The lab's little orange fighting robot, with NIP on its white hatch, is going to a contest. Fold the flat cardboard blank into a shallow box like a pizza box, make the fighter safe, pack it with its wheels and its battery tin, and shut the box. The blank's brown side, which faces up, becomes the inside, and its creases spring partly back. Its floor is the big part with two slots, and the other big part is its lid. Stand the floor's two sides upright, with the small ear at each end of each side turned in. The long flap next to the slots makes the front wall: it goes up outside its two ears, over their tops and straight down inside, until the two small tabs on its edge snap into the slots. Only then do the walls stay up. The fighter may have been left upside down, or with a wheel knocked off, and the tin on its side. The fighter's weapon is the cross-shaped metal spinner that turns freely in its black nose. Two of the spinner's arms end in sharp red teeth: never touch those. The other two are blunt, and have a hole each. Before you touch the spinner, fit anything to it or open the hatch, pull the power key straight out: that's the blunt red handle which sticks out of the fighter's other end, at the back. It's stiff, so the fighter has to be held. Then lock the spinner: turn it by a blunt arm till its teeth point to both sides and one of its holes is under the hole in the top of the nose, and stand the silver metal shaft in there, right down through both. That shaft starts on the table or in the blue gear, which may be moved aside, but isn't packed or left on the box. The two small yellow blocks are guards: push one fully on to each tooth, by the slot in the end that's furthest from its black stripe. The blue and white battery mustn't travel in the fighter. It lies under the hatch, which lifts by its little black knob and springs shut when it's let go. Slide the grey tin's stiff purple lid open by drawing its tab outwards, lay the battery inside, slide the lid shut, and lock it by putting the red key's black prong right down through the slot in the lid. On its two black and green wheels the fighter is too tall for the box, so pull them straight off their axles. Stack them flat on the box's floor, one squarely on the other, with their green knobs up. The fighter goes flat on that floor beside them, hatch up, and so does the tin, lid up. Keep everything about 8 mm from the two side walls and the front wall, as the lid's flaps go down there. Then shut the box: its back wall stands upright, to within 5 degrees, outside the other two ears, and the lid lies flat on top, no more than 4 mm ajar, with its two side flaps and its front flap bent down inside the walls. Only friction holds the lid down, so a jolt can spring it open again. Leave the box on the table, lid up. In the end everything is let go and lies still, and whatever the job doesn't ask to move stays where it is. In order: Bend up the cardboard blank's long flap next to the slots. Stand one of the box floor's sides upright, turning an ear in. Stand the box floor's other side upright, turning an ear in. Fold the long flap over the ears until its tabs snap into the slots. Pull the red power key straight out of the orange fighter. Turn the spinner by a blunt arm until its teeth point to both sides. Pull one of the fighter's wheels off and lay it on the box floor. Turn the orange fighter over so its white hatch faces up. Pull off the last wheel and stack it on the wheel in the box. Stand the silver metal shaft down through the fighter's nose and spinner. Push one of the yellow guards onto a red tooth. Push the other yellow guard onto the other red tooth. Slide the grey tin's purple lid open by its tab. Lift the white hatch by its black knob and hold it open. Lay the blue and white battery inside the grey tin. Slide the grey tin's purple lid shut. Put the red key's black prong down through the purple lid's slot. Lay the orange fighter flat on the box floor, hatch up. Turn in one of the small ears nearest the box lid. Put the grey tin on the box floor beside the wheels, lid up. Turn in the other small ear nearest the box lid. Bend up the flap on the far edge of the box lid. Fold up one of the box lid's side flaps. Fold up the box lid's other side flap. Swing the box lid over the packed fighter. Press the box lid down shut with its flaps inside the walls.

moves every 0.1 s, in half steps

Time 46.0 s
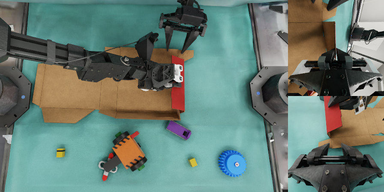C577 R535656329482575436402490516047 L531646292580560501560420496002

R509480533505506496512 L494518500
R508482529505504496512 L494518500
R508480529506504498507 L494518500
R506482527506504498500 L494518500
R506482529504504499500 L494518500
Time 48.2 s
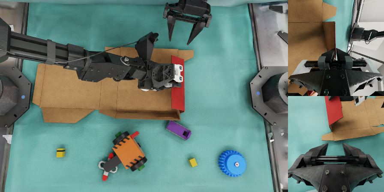C577 R538654336483579441402493520058 L531646292580560501560420496002

R500560471 L494518500
R502546464492522479500 L494518500
R501528460487542460500 L494518500
R497514461486552450500 L494518500
R495506466486554450500 L494518500
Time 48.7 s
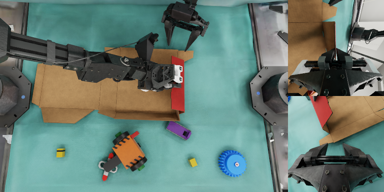C577 R537659333481579442410510543058 L531646292580560500560420496002

R490504465486552450493 L492518502
R483500463486550452493 L493518504
R479502469486550452483 L493516506
R479502477486552452487 L493516506
R483498484492532471487 L493516506
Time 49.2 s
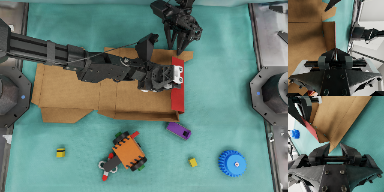C577 R531656328485579441452547574039 L531646291580560500560420496002

R487494483497510488493 L493516506
R492492479501490504493 L493516506
R495488476502478516500 L493516506
R497486476505468524500 L493516506
R503488474505464526500 L493516506
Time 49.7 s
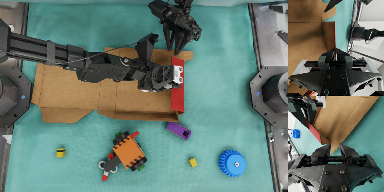C577 R530654326484579441443541571031 L531646291580560500560420496002

R506494471506462527500 L493516506
R507498473506462527500 L493518506
R507506481507450540510 L493516506
R508512485510438549510 L493518506
R507516490511430555511 L493516506
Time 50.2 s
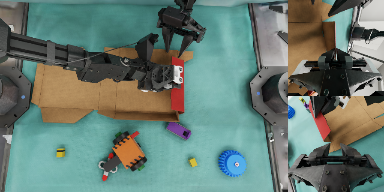C577 R532654324482579441411513544041 L531646291580560500560420496002

R508516492512428557506 L493516506
R508516492512426559500 L493516506
R508518492512424559500 L493518506
R507516479508448537500 L493516506
R505514467507474517500 L493516506
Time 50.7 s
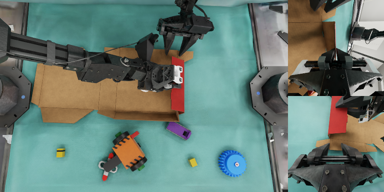C577 R533656325480578440404472496045 L531646291580560500560420496002

R506510463505488505500 L493516506
R504506462505492503500 L493518506
R504506472 L493516506
R505508482 L493518506
R507510488 L493518506
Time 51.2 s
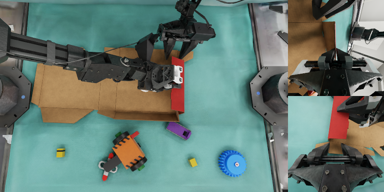C577 R533656321479579442405469491045 L531646291580560500560420496002

R507510488 L493518506
R507510488 L493516506
R507510488 L493516506
R506508490 L493518506
R502506493 L493516506
R503504495 L493516506
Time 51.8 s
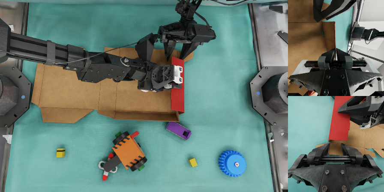C577 R534657320480579442405470490045 L531646291580560500560420496002

R501502498 L493516506
L493516506
L493518506
R508500527 L493518506
R512498557 L493516506
R517500574494516487507 L493518506
R520502584491534476507 L493518506
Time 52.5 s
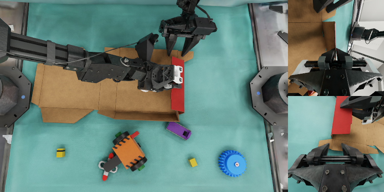C577 R536657327482579441404474495049 L531646291580560500560420496002

R520508569488544466510 L493518506
R516514556488546464507 L493518506
R507520533492530479500 L493516506
R502524516496512493500 L493516506
R500526506 L493516506
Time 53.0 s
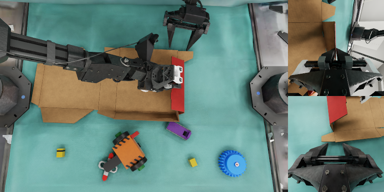C577 R539660333483578439402492517058 L531646291580560500560420496002

R499528502 L493518506
R499520502 L493518506
R499510502 L493516506
R501506502 L493516506
R501504502 L493518506
R502504499 L493516506
L493518506
L493518506
L493518506
L493516506
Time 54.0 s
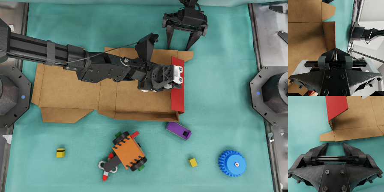C577 R538663333482578439402491518058 L531646291580560500560420496002

L493516506
L493516506
R500504500 L493516506
R500508500 L493516506
R500510500 L493518506
R499510498 L493518506
R500500500 L493518506
L493516506
R500498500 L493518506
R501496502 L493516506
R501494502 L493518506
R501496502 L493516506
R501496496499502498500 L493518506
R501496489499504496500 L493518506
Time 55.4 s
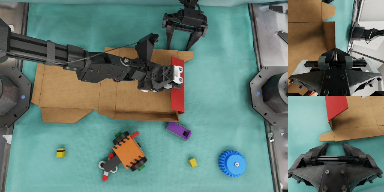C577 R538663333482577439402492519058 L531646291580560500560420496002

R501494487501506496500 L493518506
R502494485503506495500 L493516506
R501494487 L493516506
R499494490 L493518506
R496490487499512488500 L493516506
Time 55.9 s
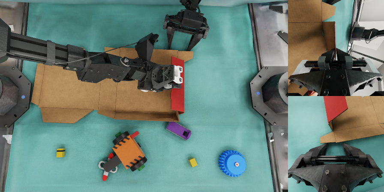C577 R539663331481577440403496525058 L531646291580560500560420496002

R494486479495526474500 L493516506
R490480480493538467500 L493516506
R488478480494542464500 L493516506
R487478483493544462500 L493516506
R483476484493546462500 L493516506
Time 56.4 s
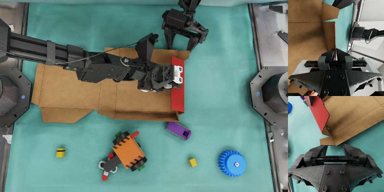C577 R537661327484578440419525553058 L531646291580560500560420496002

R480476487492546463492 L493518506
R478478488492546463492 L493518506
R473480493494546464484 L493518506
R469480500495544466487 L493516506
R473476501499526484487 L493516506
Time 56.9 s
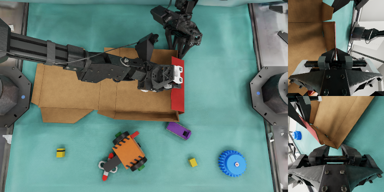C577 R533658324487578439455550574039 L531646291580560500560420496002

R479476500501508498493 L493518506
R482472495504490513494 L493518506
R482466488506478521500 L493518506
R485466483508470529500 L493516506
R488468480509466533500 L493516506
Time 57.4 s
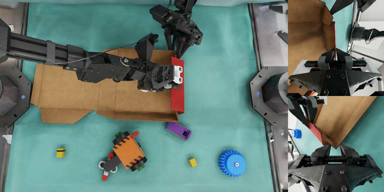C577 R532656323486578440444544570032 L531646291580560500560420496003

R493474483507464533500 L495514505
R494480485507464533500 L495514505
R495488491510450543509 L495514505
R498494494513438554509 L495514505
R498498499516430562511 L495516505
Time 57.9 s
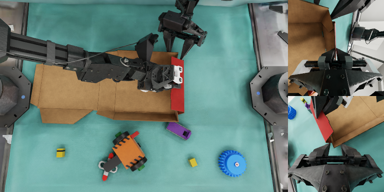C577 R534655322484578440411515544041 L531646291580560500560420496003

R498500499514428563506 L495514505
R496498499514426563500 L495516505
R496500499514426563500 L495516505
R494500487512452542500 L495516505
R495498474510476520500 L495516505
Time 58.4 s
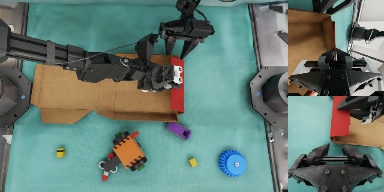C577 R535658322481577439404474496045 L531646291580560500560420496003

R494494471508490508500 L495516505
R494490471508492506500 L495514505
R494490479504494505500 L495514505
R494490485501496504500 L495516505
R495490489 L495516505
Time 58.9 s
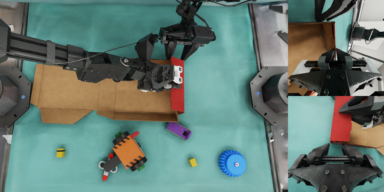C577 R535658319481579442404472492045 L531646291580560500560420496003

R495490491 L495514505
R495490491 L495516505
R493492491 L495516505
R495494491 L495514505
R496494493 L495516505
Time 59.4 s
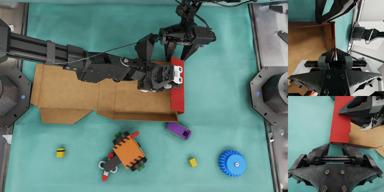C577 R534658319481579442405471492045 L531646291580560500560420496002

R499496496 L495516505
L495516505
L495516505
L495516505
R499500504 L495516505499498504505
R500500506 L495516505
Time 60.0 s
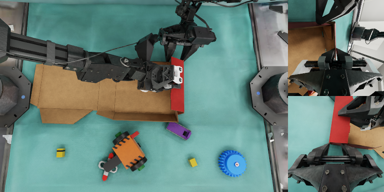C577 R534657318481579441405470491045 L531646291580560500560420496003

R500500506 L493518506
R502502506 L491520507
R500502506 L488520508
R500502506 L486518508
R500502508 L484518509
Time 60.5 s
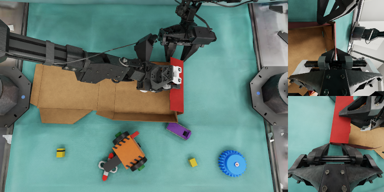C577 R534657318481579441405471491045 L530646291580560500560420496003

R500502508 L484518509
R513488530 L488516508
R525474551 L490516509
R546462553516520491500 L492516508
R559456546532540482500 L492516508
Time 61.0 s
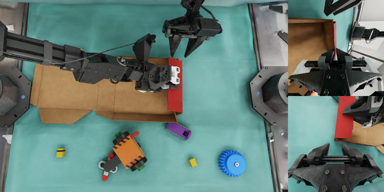C577 R539652324481582446403475495045 L529647291580560500560420496003

R574458519550562469500 L492516508
R586464503560574462500 L492516508
R586468482565576459500 L492516508
R581472469567574458500 L494516508
R567480442548540472500 L494518508
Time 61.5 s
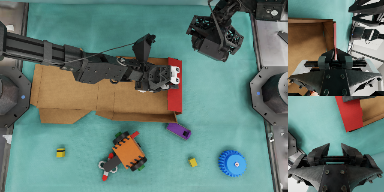C577 R555643317492600494411496545045 L529647291580560500560420496003

R553484425531508483500 L494516508
R538488400514484492500 L494516508495504504500
R526494380507474496500 L493516506489512505500
R507498369503468497500 L494516508487516504500
R495500366503468497500 L494518508489518505500
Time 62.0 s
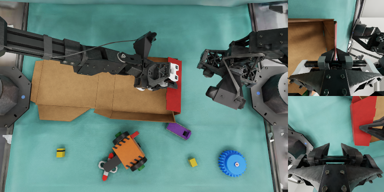C577 R561639295496600503407496535045 L528646291579560492560420498003

R472502373511468495500 L498516507488518503500
R454502376517466495500 L500516506488518503500
R430502385522464498495 L500516506487518504500
R415504391524464497495 L500516506485518504500
R406506417518474499500 L500516506485516504500
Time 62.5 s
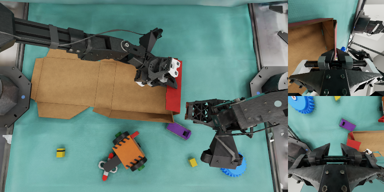C577 R552639268498599514400497510041 L528646292577559475560420496003

R403510436515482500500 L500514506485516504500
R397512467506492500500 L500516506490510503500
R397514488 L500516506495504504500
R394514499 L500514506
R392514508 L498516507
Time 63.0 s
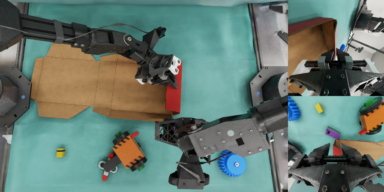C577 R530641259499598519400498500041 L528646292574558466560420497003

R393514512 L498516507
R393514512 L498516507
R428508510 L499516504
R459504510 L498516507
R481500507 L498516507
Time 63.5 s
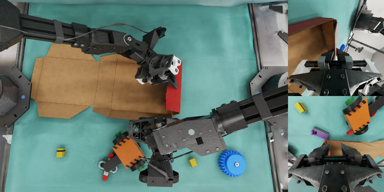C577 R516643260499598519400499501041 L528646292574558466560420497003

R485500506 L498516507
R487500506 L498516507
R487502506 L498516507
R490500507 L498516507
R493500504 L498516507
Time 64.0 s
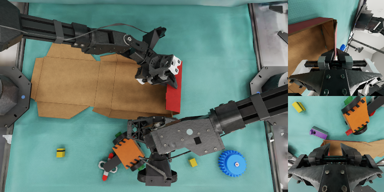C577 R515643260498598519400498501041 L528646292574558466560420497003

R495500504 L498516507
L498516507
L498516507
L498516507
L498516507
R496524501502500499495 L498516507
R490546501502500499495 L498516507
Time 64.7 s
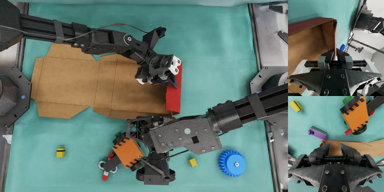C577 R514645261498598519400498501038 L528646292574558466560420497003

R485562500500500500492 L498516507
R485566500500502500494 L498516507
R490544501 L499516504
R498524501 L498516507
R502506516 L498516507
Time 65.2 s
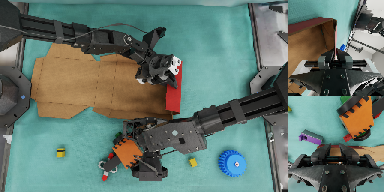C577 R511654261497598519400497501031 L528646292574558466560420497003

R505500532 L498516507
R508498543 L498516507
R509494547 L498516507
R508488543 L499516504
R508486537 L499516504
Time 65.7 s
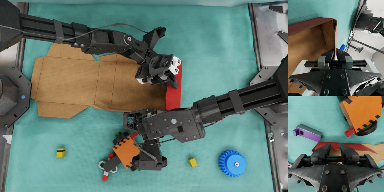C577 R512655267498598519400498501031 L528646292574558466560420497003

R509486531 L499516504
R508486527 L500516506
R507486519 L499516504
R506488515 L500516506
R505454503501500502508 L500516506
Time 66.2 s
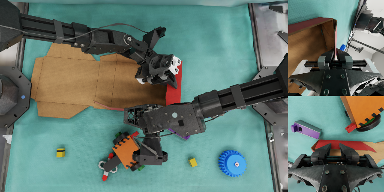C577 R512654270498598519400498501032 L528646292574558466560420496003

R507424494501500502508 L500516506
R515412494501500502514 L500514506
R521414492499500502510 L500514506
R536440502499498502515 L500516506
R544462508499498502510 L500516506
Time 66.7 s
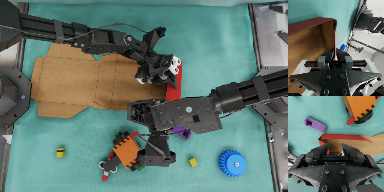C577 R516641271498598520400498502053 L528646292574558466560420496003

R547480514501498502506 L500514506
R534490511 L500516506
R530492510500500500510 L500514506
R528494511500500500509 L500514506
R529494513500500500505 L500516506
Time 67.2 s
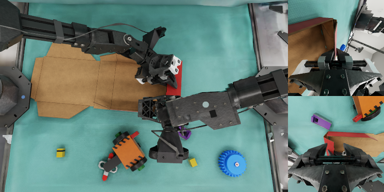C577 R522640273498598520400498502065 L528646292574558466560420496003

R526492511 L500516506
R524494512 L500516506
R524496510 L500514506
R524496510 L500514506
R521496509 L500516506
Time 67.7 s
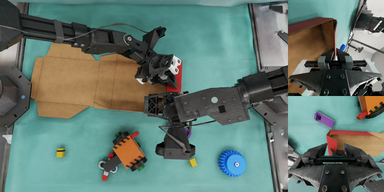C577 R525639275498598520400497502065 L528646292574558466560420496003

R516496506 L500516506
R512498505 L500514506
R509498502 L500514506
R509498502 L500516506
R509498502 L500514506
R509498502 L500514506
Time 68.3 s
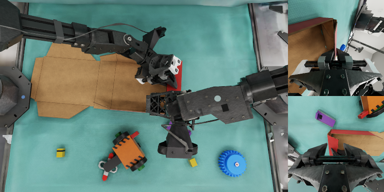C577 R527639275498598520400497502065 L528646292574558466560420496003

R507498502 L500514506
R504498501 L500516506
L500514506
L500514506
L500514506
L500514506
R504520505 L500514506
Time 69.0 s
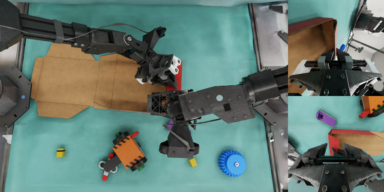C577 R527639276498598520400498502065 L528646292574558466560420496003

R509542510 L500516506
R510554514 L500514506
R510562514 L500514506
R507564510 L500514506
R504564507 L500516506
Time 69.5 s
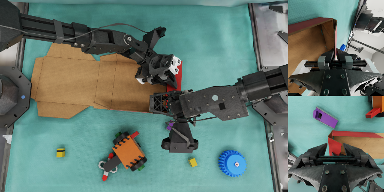C577 R529648277496598519400496501065 L528646292574558466560420496003

R499558511 L500514506
R499554513 L500514506
R499538511 L500514506
R501534510 L500514506
R498532509 L500514506
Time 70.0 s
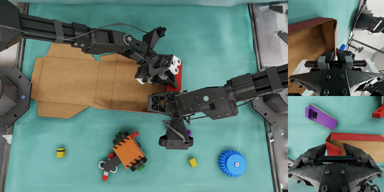C577 R528655279496598519400496501065 L528646292574558466560420496003

R500530508 L500516506
R500528508 L500516506
R500526508 L500514506
R498526509 L500514506
R500526508 L500514506
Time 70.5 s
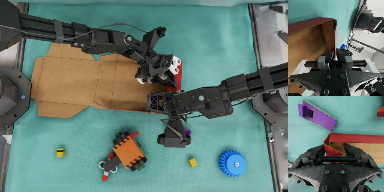C577 R528659280497598520400496501066 L528646292574558466560420496003

R498526507 L500514506
R498524507 L500514506
R500522506 L499514504
R499520504 L499514504
R500520506 L499516504
R500520506 L499516504
R500520506 L500514506
R500520506 L499514504
R500520506 L499514504
R500520506 L499514504
R500520506 L499514504
R500518506 L499514504
R500518506 L500514506
R499518504 L499514504
R500518506 L499514504
R500514506 L500514506
R499514504 L499514504
R500512506 L499514504
R500512506 L500514506
R500512506 L500514506
R500512506 L499514504
R500512506 L499514504
R500512506 L499514504
R500512506 L499514504
R500512506 L499514504
R499512504 L499514504
R500512506 L499514504
R500512506 L500514506
R500512506 L499514504
R500512506 L500514506
R499514504 L499514504
R500514506 L499514504
R500514506 L500514506
R500514506 L500516506498498492500
R500514506 L497516505498498484500
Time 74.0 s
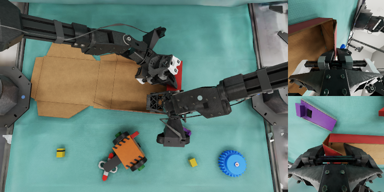C577 R527660281497598519400497502066 L528647292576555466557418495003

R497516505 L495520505495498481500
R497518505 L495520505492496479500
R497516505 L495520505492496479500
R497514503 L495520504492496479500
R497514505 L493520506494496479500
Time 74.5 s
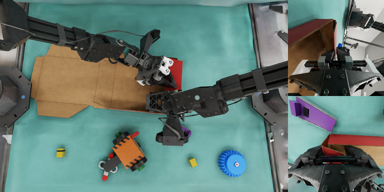C577 R527662281498598520400497502066 L527648292584541465542409496003

R499514502 L495520504493496477500
R499514502 L495520504494496487500
R499514502 L495518504493496498500
R501512502 L497518503
R501508502 L497518503
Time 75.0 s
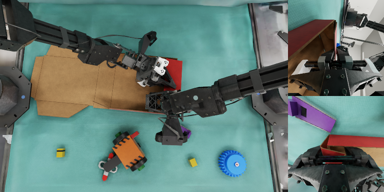C577 R527664282497598520400497501066 L526648292588530465532405498003

R500508500 L497518503
R500508500 L497518503
R501508502 L497518505
R498506501 L495518504
R501508502 L497516505
R501508502 L497518505
R500506500 L497516505
R501508502 L497516505
R500508500 L497516505
R501510502 L497516505
R500508500 L497516505
R500508500 L497516505
R501516502 L497516505
R501516502 L497516505
R500516500 L497516505
R500512500 L497516503
R500512500 L497516503
R500512500 L497516503
R500510500 L497516505
R500510500 L497516503
R500510500 L497516503
R500510500 L497516503
R500510500 L497516503
R500510500 L497516503
R502510501 L497516503
R502510501 L497516503
R500508500 L497516503
R500508500 L497516503
R500508500 L493516504
R502510501 L488514503
R500508500 L485514504
R502508501 L483512505
R504510501 L483510507
R506512500 L481510505
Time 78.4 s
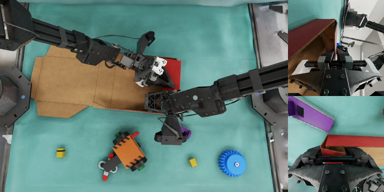C577 R526664282495598519400495501066 L525648292589530465532405499003

R508512500 L485512506
R508512500 L489512505
R511514501 L491512505
R511516501 L491512505
R511516501 L491512507
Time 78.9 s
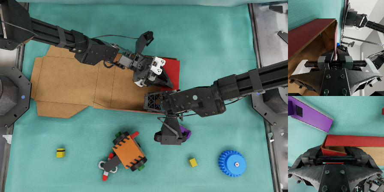C577 R525664282495598519400494501066 L524648292589530465532405499003

R510516499 L493512504
R512516499 L493512504
R512516499 L493512504
R512516499 L493512504
R513516501 L493512504
R513516501 L493510504
R513516501 L493510504
R513516501 L493510504
R513516501500500494500 L493510504
R513514501 L493510504
R513514501 L495512505
R513516501500502494500 L495512505
R513518501500502494500 L495512505
R513518501500502494500 L493512504
